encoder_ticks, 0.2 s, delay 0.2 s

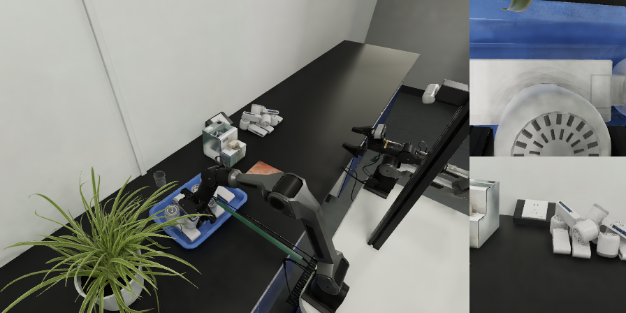R joints 5 1 1 -5 8 -4, 179 -284 187, 100 7 -3, 7 -98 16, 97. L joints 3 124 -94 21 52 -97, 482 381 66, 28 30 -91, 96 -5 28, 57. Camera 0 741 842, 48 -60 -64, -78 -62 0
2107,2056,2060,1990,2140,2008,97,2085,3455,976,2283,2635,947,57

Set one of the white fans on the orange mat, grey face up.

2107,2056,2060,1990,2140,2008,97,2090,3435,961,2275,2660,959,16
